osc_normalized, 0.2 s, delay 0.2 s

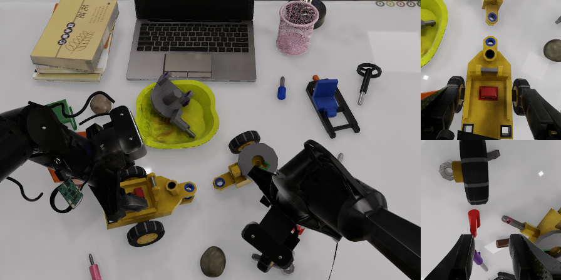R 301 -172 83, 25 -9 -96, 63 77 9, 34. L 338 85 119, 16 -45 -88, -95 -33 0, 63. Camera 6 -37 726, 56 -1 -83, -1 -100 0

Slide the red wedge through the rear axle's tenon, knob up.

[-0.002, -0.003, -0.001, -0.008, 0.005, -0.003, 0.24, 0.000, 0.000, 0.000, 0.000, 0.000, 0.000, -0.41]
